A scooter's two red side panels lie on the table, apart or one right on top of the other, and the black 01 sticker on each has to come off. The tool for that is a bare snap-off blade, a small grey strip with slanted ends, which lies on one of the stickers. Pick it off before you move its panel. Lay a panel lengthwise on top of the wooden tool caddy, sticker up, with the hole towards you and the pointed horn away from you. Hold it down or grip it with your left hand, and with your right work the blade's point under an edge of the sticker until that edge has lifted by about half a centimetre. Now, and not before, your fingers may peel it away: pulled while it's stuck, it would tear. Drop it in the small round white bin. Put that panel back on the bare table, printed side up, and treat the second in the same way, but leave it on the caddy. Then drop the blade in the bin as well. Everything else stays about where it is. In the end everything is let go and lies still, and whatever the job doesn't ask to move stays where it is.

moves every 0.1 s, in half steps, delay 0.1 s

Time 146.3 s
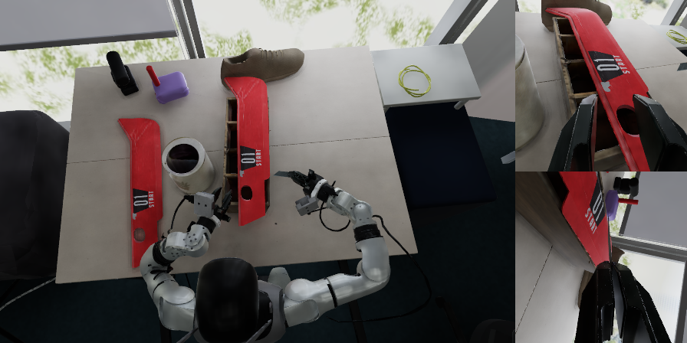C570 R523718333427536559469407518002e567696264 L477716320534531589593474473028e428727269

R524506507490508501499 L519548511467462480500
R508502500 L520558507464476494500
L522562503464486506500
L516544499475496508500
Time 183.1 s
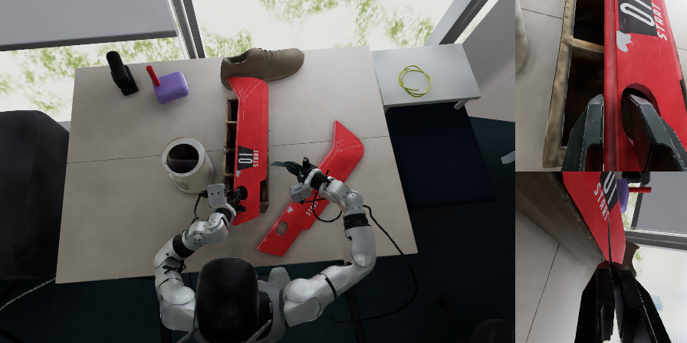C570 R518725343429539559472408527002e562705273 L482736325525556579592460500018e435731271

R452510535 L498506502502502508490
R469504522 L498506502502502508490
R481498511 L500506502502500508490
R492490503 L498506502502500508490
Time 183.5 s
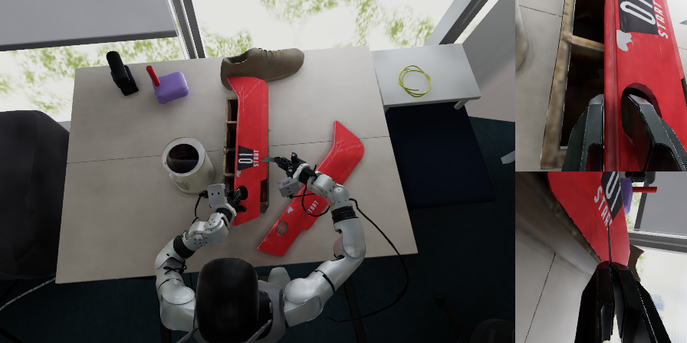C570 R512728348430540560471408527002e557707278 L482737325525556579591459500017e435731271

R490488501 L498506502501500510490
R488488501 L500506500502502508490
R488488501 L500506500500500506490
R490490499 L500504498
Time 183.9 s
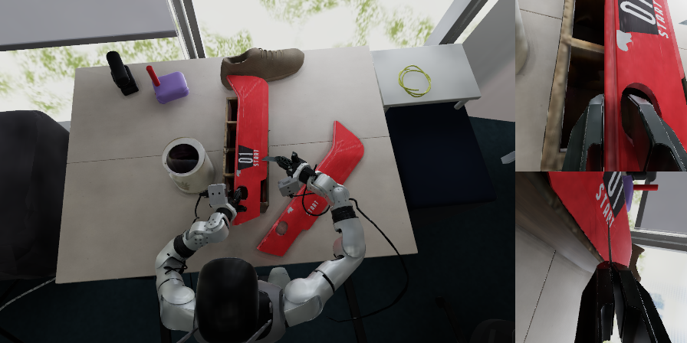C570 R512728348431540560471408527002e557707278 L482737326524555580592461499017e435731271

R494494500 L500504498
R496494500 L500504498
R498496500 L500506498
L500504498
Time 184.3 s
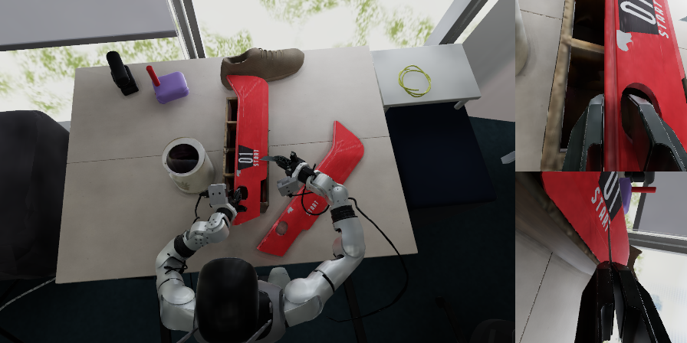C570 R511727348430540560470408526002e557707278 L482737326524555580592462499017e436731271

hold
hold
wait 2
R492512503
R485522509
